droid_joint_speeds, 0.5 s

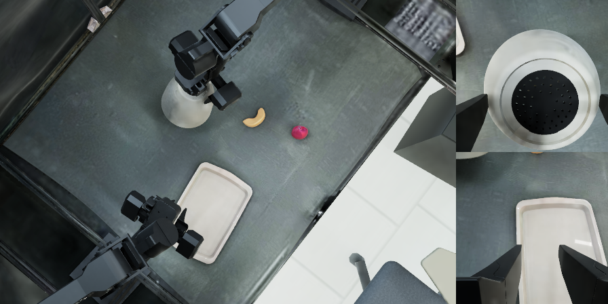R joints -14 45 35 -42 -12 -20, 37 -238 146, -1 65 -76, 99 9 6, 28. L joints -15 112 99 -50 0 0, -104 3 161, -10 -44 -89, -98 21 1, 83. Camera 133 -168 1410, -7 8 -99, 78 63 0

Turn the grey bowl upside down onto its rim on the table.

[-0.17, 0.51, 0.33, -0.58, 0.22, -0.37, 0.67, -0.01, 0.68, 0.90, -0.76, 0.04, 0.03, 0.12]
